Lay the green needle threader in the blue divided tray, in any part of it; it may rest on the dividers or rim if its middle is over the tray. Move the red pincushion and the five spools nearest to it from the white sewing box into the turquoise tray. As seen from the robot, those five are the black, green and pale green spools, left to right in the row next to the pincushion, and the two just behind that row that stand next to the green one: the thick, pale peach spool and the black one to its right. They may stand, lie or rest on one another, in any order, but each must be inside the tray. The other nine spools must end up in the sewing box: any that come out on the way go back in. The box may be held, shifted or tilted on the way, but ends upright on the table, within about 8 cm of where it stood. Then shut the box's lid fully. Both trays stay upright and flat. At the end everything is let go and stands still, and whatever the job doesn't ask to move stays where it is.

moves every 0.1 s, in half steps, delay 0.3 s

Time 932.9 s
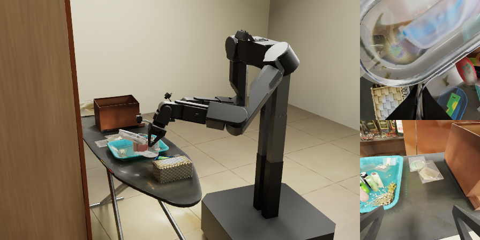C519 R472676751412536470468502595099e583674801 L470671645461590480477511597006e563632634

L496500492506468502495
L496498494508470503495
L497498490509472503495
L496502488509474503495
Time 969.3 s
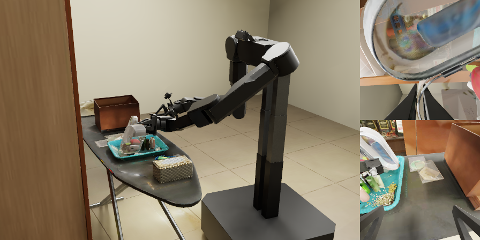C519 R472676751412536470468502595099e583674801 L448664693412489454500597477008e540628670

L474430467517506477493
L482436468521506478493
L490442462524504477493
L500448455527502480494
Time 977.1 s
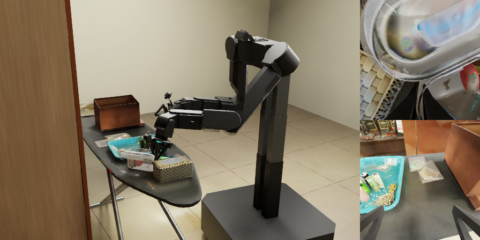C519 R472676751412536470468502595099e583674801 L475688643473591468422500563008e560643650

hold
hold
hold
L500500500500500500520
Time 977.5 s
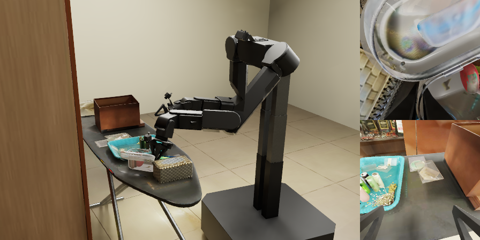C519 R472676751412536470468502595099e583674801 L476689644474591469423500563008e560643651

L500500500500500500520
L500500500500500500516
hold
hold
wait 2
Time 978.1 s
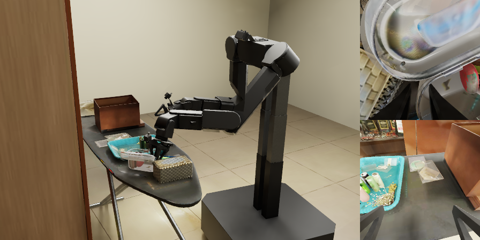C519 R472676751412536470468502595099e583674801 L476689644474591468423500563025e560643651

L500482500
L500464500
L492440497497504503500
L484424496493510506500
L480434486489522507500
L481456489490532505500
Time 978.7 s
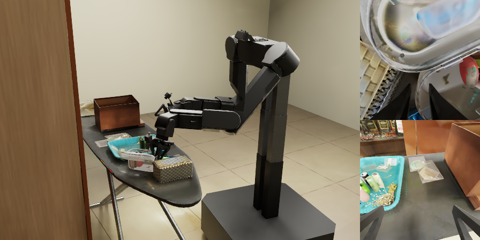C519 R472676751412536470468502595099e583674801 L477689647477593472423500563025e560643650

L490478492492534499500
L494482493494536500500
L491480495494536500500e512474457
L491480495493534502500e509472459
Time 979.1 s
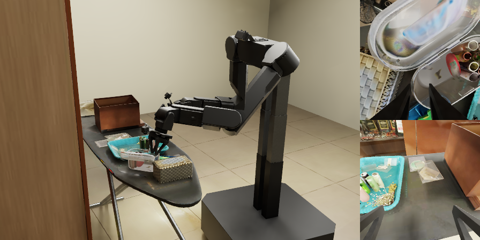C519 R472676751412536470468502595099e583674801 L475681647471592473435502576025e560640645

L486476491489536502500
L487474495493536502500
L488476493493536502500
L488478491491534501500
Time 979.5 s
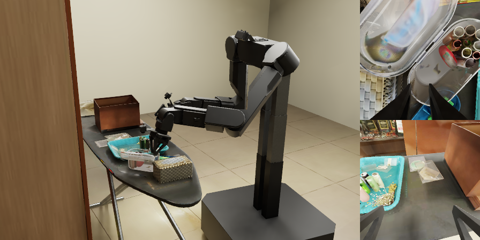C519 R472676751412536470468502595099e583674801 L474681648467592480457505590025e563637639

L489480490492534499500
L488480493492534499500
L488482487490532498500
L491488484490532498500
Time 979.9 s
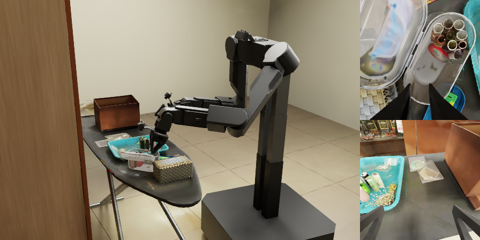C519 R472676751412536470468502595099e583674801 L472680650463592487484507598025e564634635

L492490480485530499500
L492490482482528498500
L489488483482528498500
L489488483482530498500
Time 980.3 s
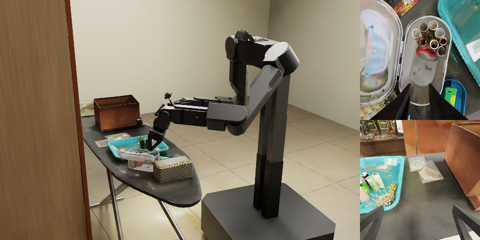C519 R472676751412536470468502595099e583674801 L470679653461592493511512599025e563630632

L491488479480530497500
L490490475479530499500
L489490477481530499500
L491490478480528497500
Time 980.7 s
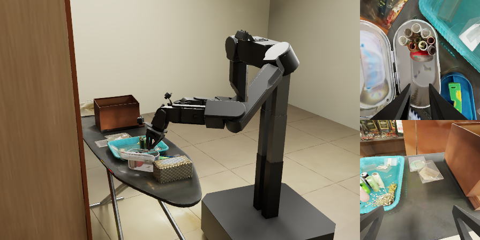C519 R472676751412536470468502595099e583674801 L469678655462592494535520591025e561625630

L490490475479528499500
L488490481481530499500
L490490481480530497500
L490490481480530497500
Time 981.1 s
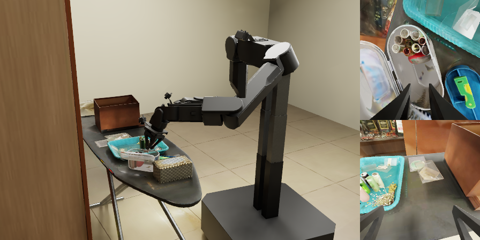C519 R472676751412536470468502595099e583674801 L468678655462592494557528577025e558619630

L489490483481530499500
L487490489483530500500
L489492494484532498500
L488488493485532499500
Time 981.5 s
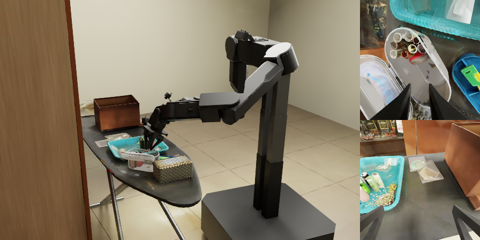C519 R472676751412536470468502595099e583674801 L467679654462592493574534558025e555614630

L488488493485534501500
L487488489485532501500
L490490492485532499500
L488490491485534501500
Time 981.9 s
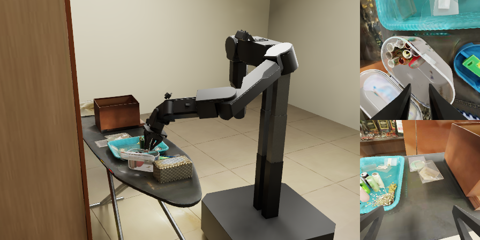C519 R472676751412536470468502595099e583674801 L467679654462592496586537535025e552608631

L490490492485534501500
L493490491485534499500
L493490491485534499500
L491488490485532501500
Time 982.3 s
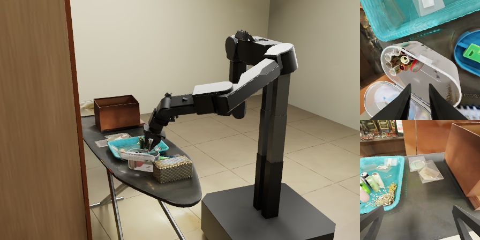C519 R472676751412536470468502595099e583674801 L466680655461592499592539510025e548603633

L491490490485534501500
L492492493485536501500
L492492497485534501500
L492492497485534501500
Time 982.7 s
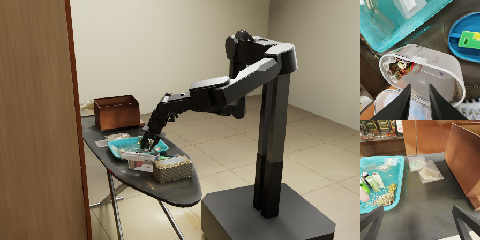C519 R472676751412536470468502595099e583674801 L466680655463593502591537484025e545598635

L494490500491520501500
L495488502496508500500
L494488504
L493486502e501498496
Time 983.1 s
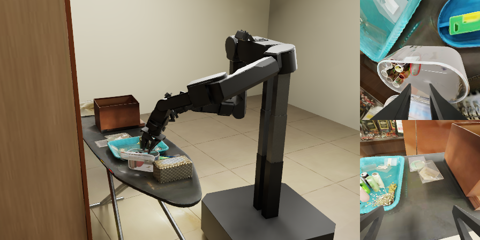C519 R472676751412536470468502595099e583674801 L466681653464593503586534461025e543594638

L492486499e504498495
L493490506
hold
hold
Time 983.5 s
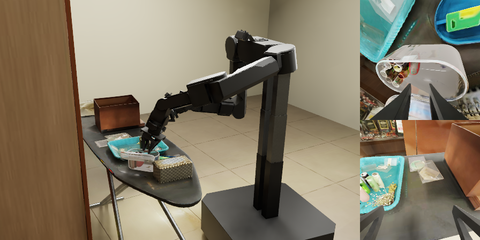C519 R472676751412536470468502595099e583674801 L465681653464593502585533459025e543593638

hold
L501504498
L499510497
L499516497
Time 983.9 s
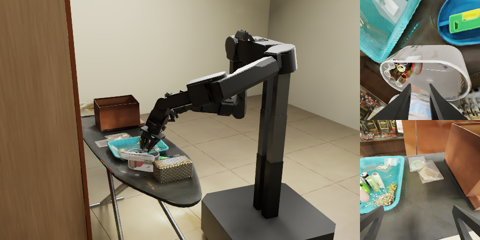C519 R472676751412536470468502595099e583674801 L465680654464593503584534459025e543593638

L500520496
L502526494
L507528494
L507522494
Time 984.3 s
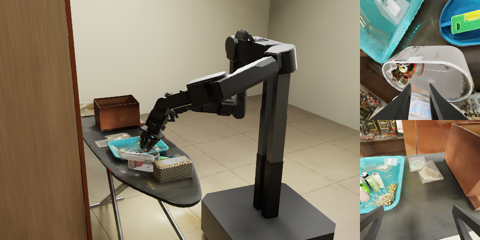C519 R472676751412536470468502595099e583674801 L464680654463593503584535458025e543594638

L504516495
L502514494
L503514492
L504512495
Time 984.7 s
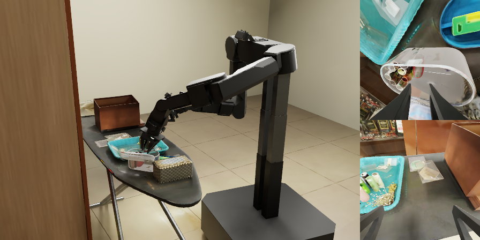C519 R472676751412536470468502595099e583674801 L464682655463593504584535458025e543595639

L503508497
L501504498
hold
hold
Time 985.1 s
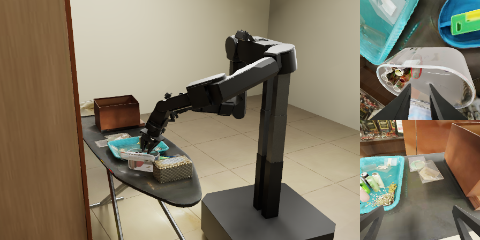C519 R472676751412536470468502595099e583674801 L464683654463593503584534459025e542596639

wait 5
L500510500502502501500
L499518502504506501500
L503522499504506501500
L503512497
L501508496
L500510496502504501500
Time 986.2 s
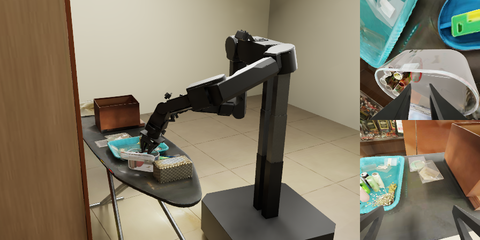C519 R472676751412536470468502595099e583674801 L464685655462593506582536456025e542597640

L500516496502506501500
L501518496502504501500
L500510500
hold
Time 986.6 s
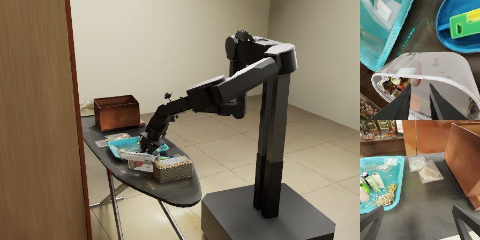C519 R472676751412536470468502595099e583674801 L464688655462592508581537454025e542598640

hold
hold
hold
L493498502
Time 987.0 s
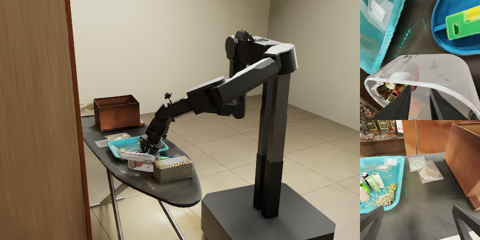C519 R472676751412536470468502595099e583674801 L464690654462592509580538454025e542600641

L488498504
L490498505
L490498503
L489500500
L492500499
L491502501
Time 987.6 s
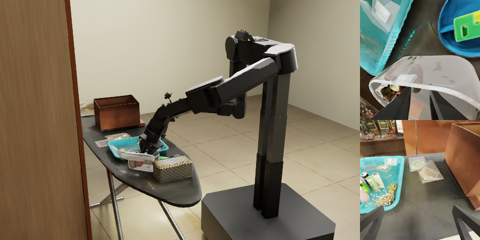C519 R472676751412536470468502595099e583674801 L463690656462592510580538454025e541600643

L490504498
L494504500
L500504500
L503504497
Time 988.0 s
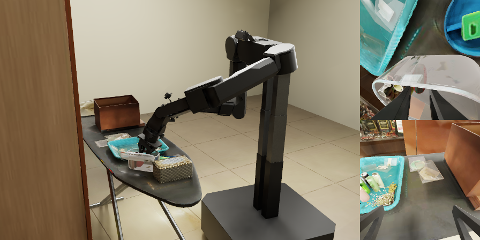C519 R472676751412536470468502595099e583674801 L461689656462592510580538454025e540600645

L503504497
L503504497
L503504497
L503504499
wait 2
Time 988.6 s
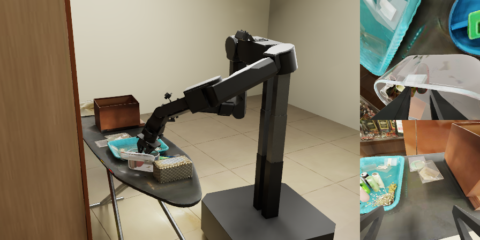C519 R472676751412536470468502595099e583674801 L460690656462592510580538454025e539600646

hold
L499502497
L498506499
L498508499
L500510506
L499510508
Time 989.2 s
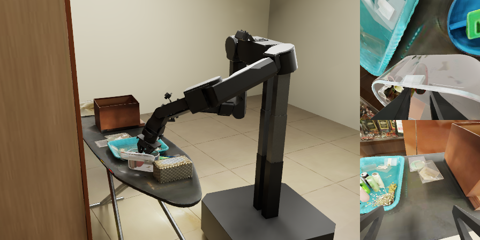C519 R472676751412536470468502595099e583674801 L460690656462592509580538454025e539600646

L500508506
L499504504
L499500504
L498498506
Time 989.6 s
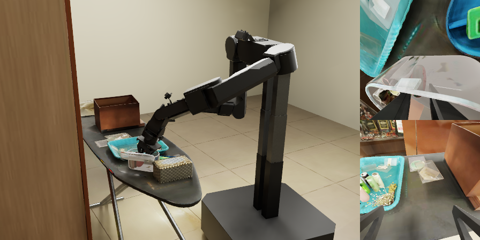C519 R472676751412536470468502595099e583674801 L460692655462592509580538454025e539602647

L498500506
L497500508
L498498506
hold
hold
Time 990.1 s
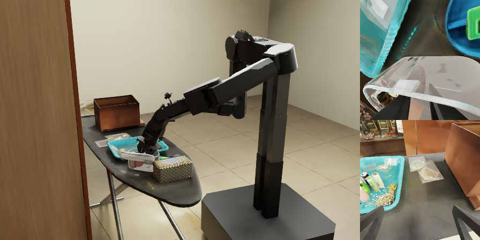C519 R472676751412536470468502595099e583674801 L460693656462592509580538454025e539602647

hold
L503500499
L504500500
L506502496
L506502500501500498500
L506506496498498495500
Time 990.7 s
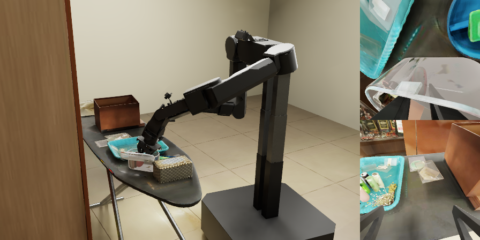C519 R472676751412536470468502595099e583674801 L460692656462592509580538454025e539602648

L506508496496496494500
L502510490493496495500
L497510497496496494500
L499510497496496494500
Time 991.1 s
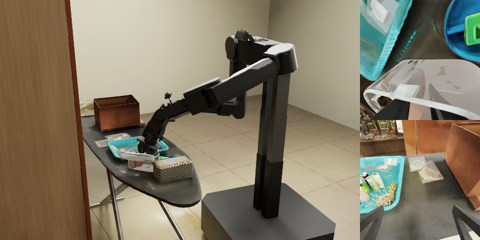C519 R472676751412536470468502595099e583674801 L461693656463593509581536454025e539602648

L496508492494494493500
L500508489494494493500
L495506490496494494500
L500506496
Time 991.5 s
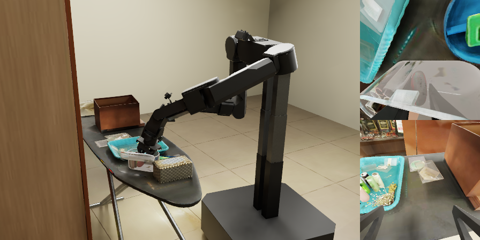C519 R472676751412536470468502595099e583674801 L461695656467594505583532454025e537603652

L499502491
L501502492
L500502494
L501502492
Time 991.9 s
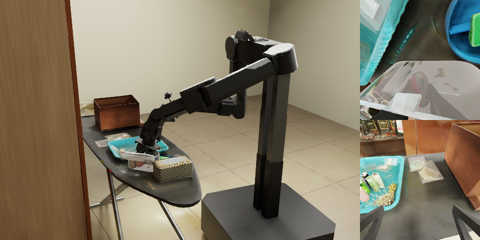C519 R472676751412536470468502595099e583674801 L460695656470595503585528455025e535603657

hold
hold
hold
hold
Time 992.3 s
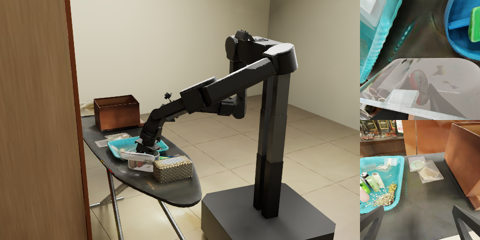C519 R472676751412536470468502595099e583674801 L460695655470595502586528456025e535604657

hold
L500500500498500499495
L499500502498500499495
L499500502500500500494
L499500502500500500494
L500500500500500500494
L500500500500500500494
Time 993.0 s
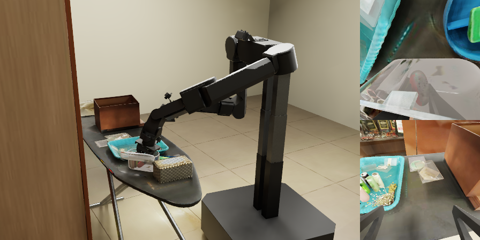C519 R472676751412536470468502595099e583674801 L460696655471596502586527456022e535604657

L500500500500500500495
L500500500500500500507
hold
hold
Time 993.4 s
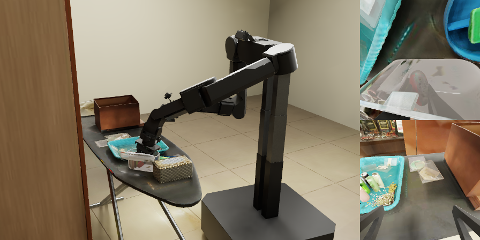C519 R472676751412536470468502595099e583674801 L460696655471596502586527456020e535604658

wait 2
L500488500
L502476501
L499462504
L495450502505500504500
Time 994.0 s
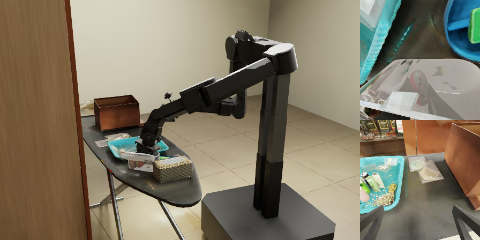C519 R472676751412536470468502595099e583674801 L461696655471596502586527456020e535603657

L493430495506494507500
L494418498507492505500
L493410502509488505500
L492408505512482509500
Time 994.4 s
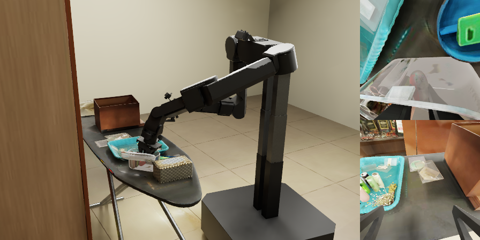C519 R472676751412536470468502595099e583674801 L463693655472596500586525457020e536601653

L493408508514482509500
L494410504514480509500
L492430523515474510500
L492452544517472513500
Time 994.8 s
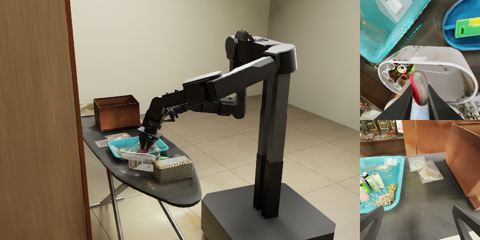C519 R472676751412536470468502595099e583674801 L464680655471596501591528469020e539594644

L497476561519472511500
L511506568521472506500
L511510564519472507500
L505498562520470510500e524570494
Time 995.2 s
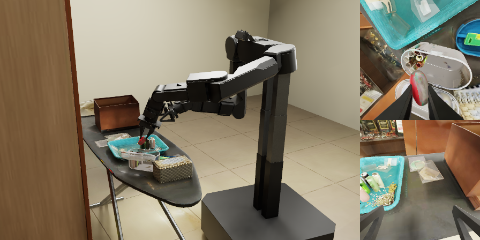C519 R472676751412536470468502595099e583674801 L462668659464593501593536491020e544594637

L504494565520472510500e524570498
L504496570522472510500
L503496572520472510500
L504492582520474510500
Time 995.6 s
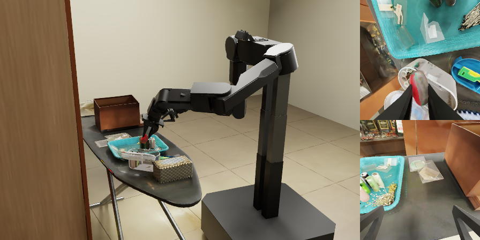C519 R472676751412536470468502595099e583674801 L463671669460591501590540517020e547608636

L504494582520474510500
L504498576520474510500
L505514562517480506500
L504526553514486503500
